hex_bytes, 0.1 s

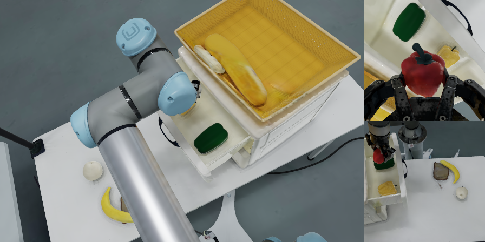R -93 676 372, 19 98 8, -95 16 26, 59. Camera 1053, -14 91 40, 99 15 0

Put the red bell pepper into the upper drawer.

8008058137FD805814CAF
